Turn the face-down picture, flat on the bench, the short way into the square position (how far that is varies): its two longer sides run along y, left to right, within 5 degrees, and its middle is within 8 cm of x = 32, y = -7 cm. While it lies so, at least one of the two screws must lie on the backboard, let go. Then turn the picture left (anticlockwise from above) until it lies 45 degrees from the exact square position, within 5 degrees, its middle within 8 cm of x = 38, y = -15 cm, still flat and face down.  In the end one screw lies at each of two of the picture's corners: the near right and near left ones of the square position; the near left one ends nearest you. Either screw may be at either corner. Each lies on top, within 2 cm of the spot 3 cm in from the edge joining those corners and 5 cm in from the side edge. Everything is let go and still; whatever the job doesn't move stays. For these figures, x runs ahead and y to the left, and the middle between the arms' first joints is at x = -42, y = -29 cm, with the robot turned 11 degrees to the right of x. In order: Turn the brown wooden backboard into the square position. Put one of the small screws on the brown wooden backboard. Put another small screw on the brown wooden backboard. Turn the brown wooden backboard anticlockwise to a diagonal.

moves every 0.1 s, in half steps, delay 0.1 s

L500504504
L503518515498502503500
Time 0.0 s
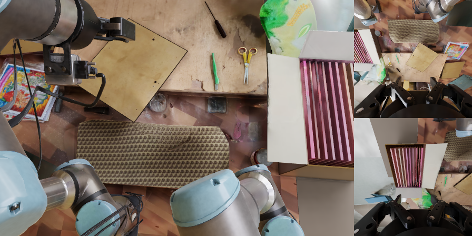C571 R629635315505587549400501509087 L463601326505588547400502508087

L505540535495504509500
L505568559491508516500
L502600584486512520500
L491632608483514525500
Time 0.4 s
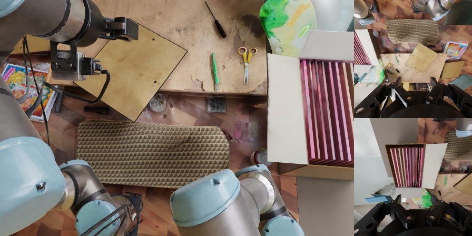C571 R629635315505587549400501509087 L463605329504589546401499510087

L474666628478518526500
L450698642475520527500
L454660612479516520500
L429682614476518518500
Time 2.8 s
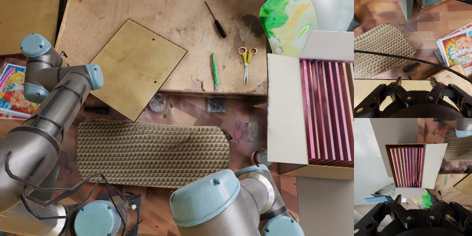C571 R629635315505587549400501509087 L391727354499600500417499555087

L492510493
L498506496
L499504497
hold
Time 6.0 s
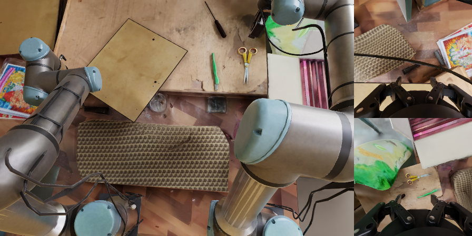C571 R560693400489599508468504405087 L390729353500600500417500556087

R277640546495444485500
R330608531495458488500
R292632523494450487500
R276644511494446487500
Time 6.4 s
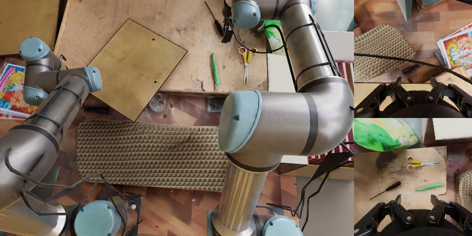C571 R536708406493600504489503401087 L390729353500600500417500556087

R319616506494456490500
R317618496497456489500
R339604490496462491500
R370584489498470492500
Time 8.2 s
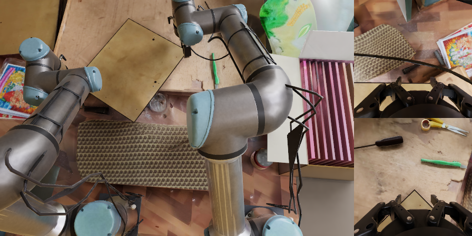C571 R499732405500600499520499402087 L390729353500600500417500556087

R503544499 L500546500
R503548499 L500550500498502499460
R503550499500502500500 L500552500498502499460
R503552499 L500552500500502500471
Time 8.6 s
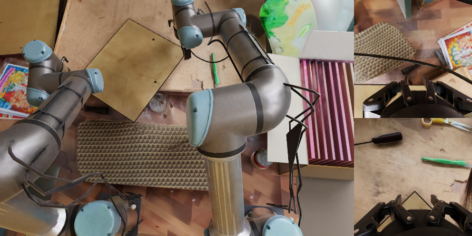C571 R499736405500600499520499402087 L390733353500600500417500556049

R503548499 L500548500500500500473
R490536497 L505538507500500500475
R481524493 L511526513500500500486
R468514491 L514516520
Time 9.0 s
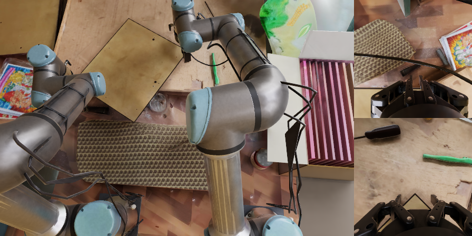C571 R499742405500600499520499402087 L390739354500600500417500556022

R466508492 L516510521
R475504488500506500500 L505504528500504500500
R483502486502510501500 L495504532500508500500
R489502482500512500500 L486502536498512499500
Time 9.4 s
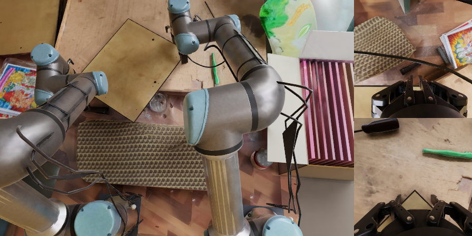C571 R496743404501600499519499402087 L391740356500600500418500557020

R492502477500516500500 L480502539498516499500
R493498475499516502500 L478502543498516499500
R494498474499516502500 L476502542500518500500
R494498478499514502500 L480502535500514500500
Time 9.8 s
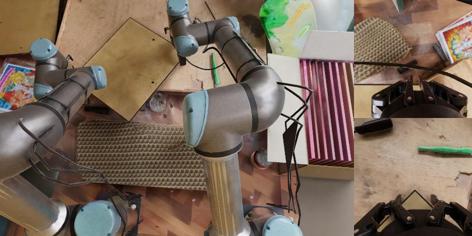C571 R495744402501600500513500401088 L389740361500600500421500561020

R494498478500514500500 L479502536500514500500
R492498477500514500500 L481502537500514500500
R493498475500516500500 L479502541500516500500
R493498475500516500500 L478502543500518500500
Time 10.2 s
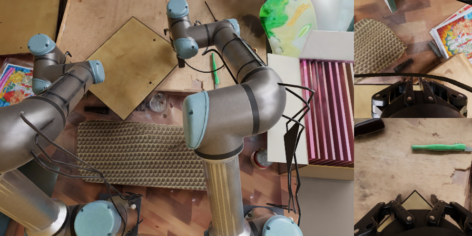C571 R495744400500600499507499400088 L386740365500600500425500566020

R492496474502518501500 L479504544500518500500
R492496474502518501500 L479504544500518500500
R492496477502514501500 L483504537498514499500
R491496479500514500500 L483504537498514499500
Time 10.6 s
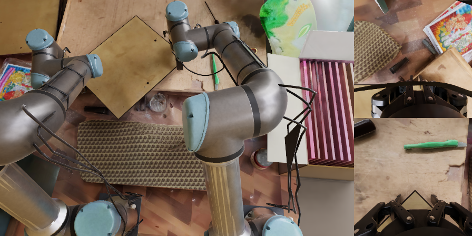C571 R494744397500600500499500400087 L384740370500600500430500571020

R490496478500514500500 L482502538498514499500
R490496478499516502500 L483502541500516500500
R489496475499518502500 L482502543500516500500
R489496475499518502500 L481502545500518500500
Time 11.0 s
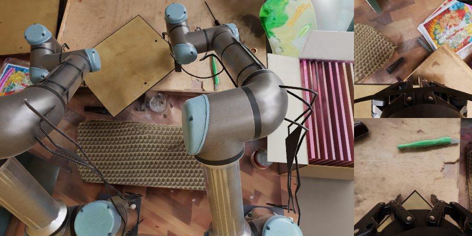C571 R493744395500600499493499400088 L381740375500600500434500575020

R487498474500518500500 L481504545500518500500
R490498478500514500500 L485504538500514500500
R490498478502514501500 L487504539498514499500
R488496477502514501500 L487504539498514499500
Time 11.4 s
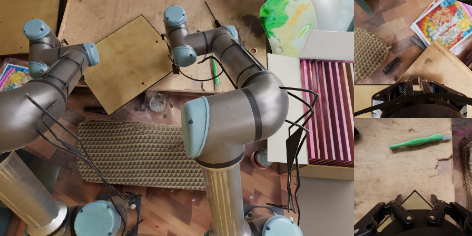C571 R492744392500600499486499401088 L379740380500600500440500580020

R486496476502516501500 L487504543498516499500
R485496475500516500500 L486502545500518500500
R485496475500518500500 L486502545500518500500
R483496474500518500500 L486504548500518500500
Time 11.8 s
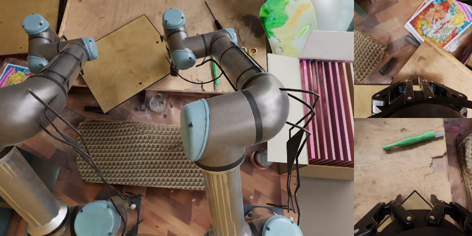C571 R491744389500600500480500402087 L377740385500600500445500584020

R487498479500514500500 L490504538500514500500
R484498479500514500500 L490504538498514499500
R484498479502514501500 L491504539498514499500
R483496478502516501500 L490504541498516499500
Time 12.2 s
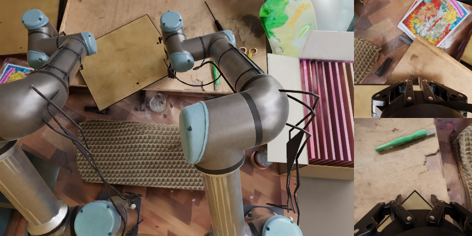C571 R490744387501600499473500404088 L376740390499600500451500587020

R482496476501518503500 L490504545501518498500
R480496475499518502500 L489504547501518498500
R480496475499518502500 L491504548500518500500
R483496481500514500500 L492504537500514500500
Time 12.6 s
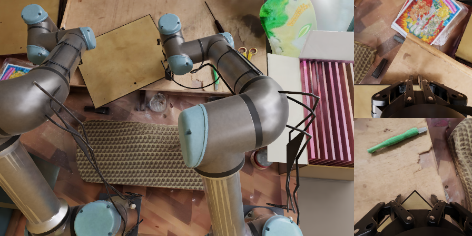C571 R488744384500600500467500406088 L375740395500600500457500590020

R481498480500514500500 L494504538498514499500
R480498479500514500500 L494504538498514499500
R478498478500516500500 L494504543498516499500
R476498477502518501500 L495504545498518499500
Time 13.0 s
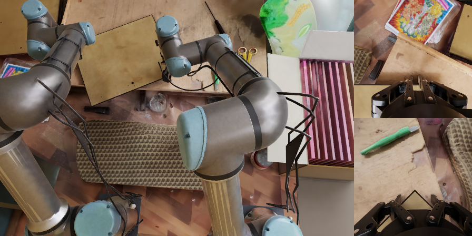C571 R486744382500600499461500408088 L373740400500600500463500593020

R475496476502518501500 L494504547500518500500
R475496476502518501500 L495504548500518500500
R475496476500518500500 L495504548500518500500
R475496476500518500500 L497506549500520500500
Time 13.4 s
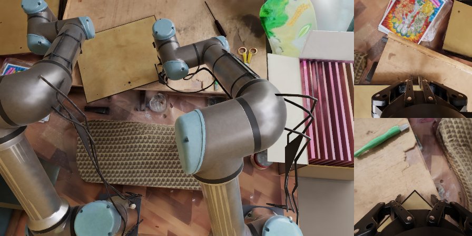C571 R483744379500600500454500411088 L372740405500600500470500595020

R472496477500518500500 L500506548498520499500
R472496477499518502500 L501506549498520499500
R472496477499520502500 L501504549498520499500
R472498477499518502500 L502504548498518499500
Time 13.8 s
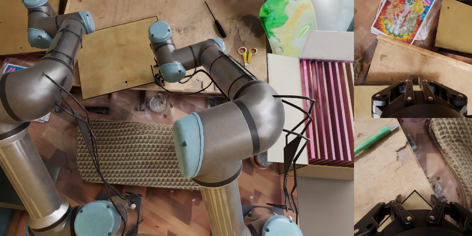C571 R480744377500600500448500415088 L372740411500600500477500597020

R472498477502518501500 L502504545500518500500
R473498480502518501500 L502506545500518500500
R479498484502512501500 L503506534500514500500
R485496489500508500500 L503506523498510499500
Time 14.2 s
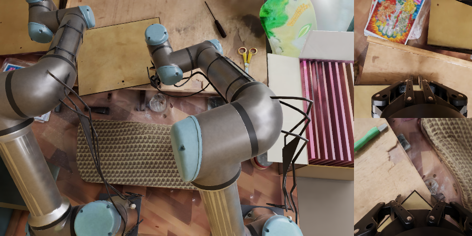C571 R477744374500600500441500419088 L371740417499600500485500599020

R498490487 L496500511
R510484483 L488494505
R519478479 L481488501
R527476477 L474484497
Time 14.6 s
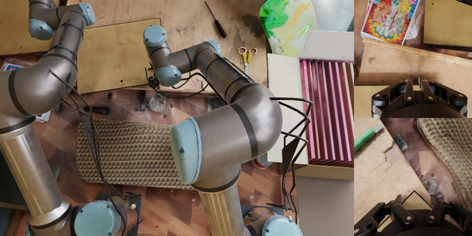C571 R477743373500600499439500421087 L371739419500600500488500599020

R524468482502502501460 L477476496
R520462486502502501460 L481468496
R514456492502502501460 L488462497
R510450494 L489454498
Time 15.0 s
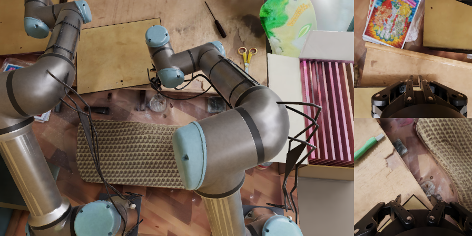C571 R479740370500600500439500421084 L369737419500600499488501599020

R510450494500500500460 L491450499
R507448495500500500460 L491448499
R506454497500500500465 L494456499
R504464500500500500470 L496468500
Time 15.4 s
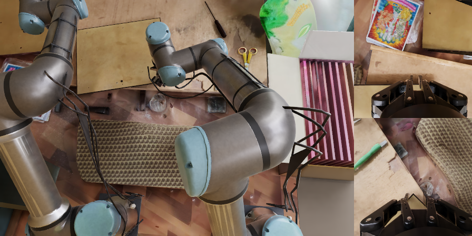C571 R480734369500600499439500421046 L368731419500600499488501599020

R504476500500500500473 L496478500
R503484502500500500482 L497488501
R503490502502500501495 L498492499
R502492501 L498496499
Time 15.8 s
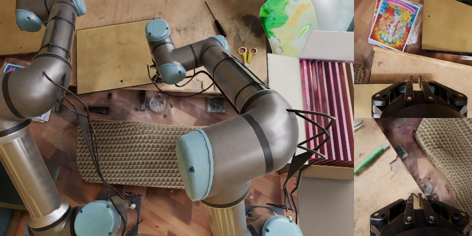C571 R480732369500600499439499421017 L367728418500600499488501599020

R502494501
hold
hold
hold
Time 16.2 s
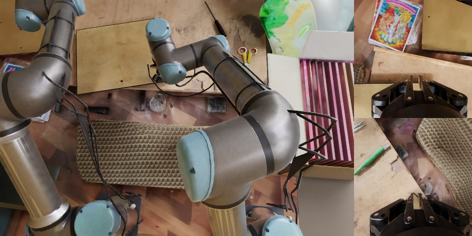C571 R481731369500600500439500421018 L367728418500600499488501599020

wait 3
R499494502
R499470506498504499500
R498432511498508499500
R498382515500512500500
